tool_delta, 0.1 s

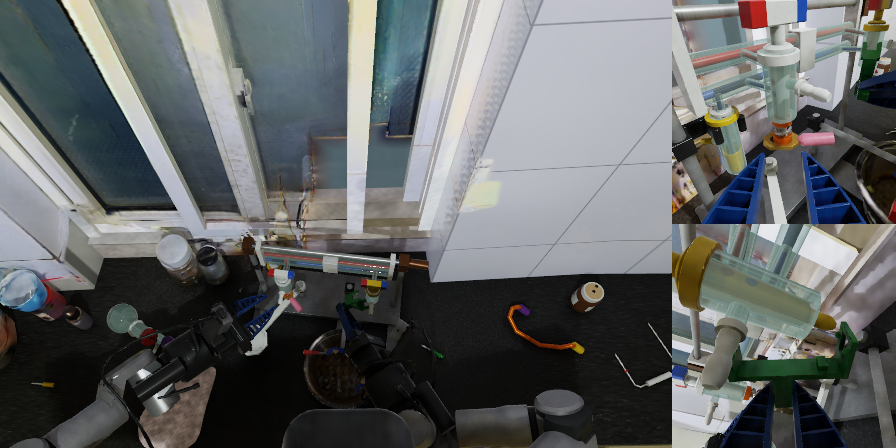R -5 1125 363, -46 10 88, 40 91 11, 13. L -170 1126 377, 78 15 61, 61 0 -79, 29. Camera 1316, -1 89 45, 100 2 0

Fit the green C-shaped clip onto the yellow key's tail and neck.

R506506501499503498487 L500500500500500500501
